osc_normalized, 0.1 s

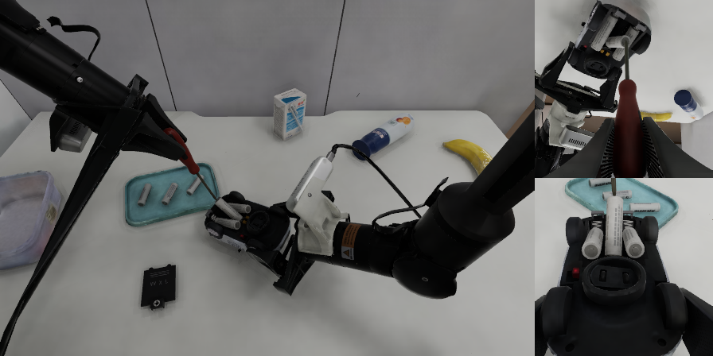R 243 -25 68, 46 75 -49, 87 -48 8, 80. L 297 104 201, 0 -68 -73, 99 9 -8, 19. Camera 3 -15 465, 66 -2 -75, -2 -100 1

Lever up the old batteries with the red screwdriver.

[0.000, 0.000, 0.000, 0.000, 0.000, 0.000, 0.23, 0.002, 0.001, -0.002, 0.000, 0.000, 0.000, 1.00]
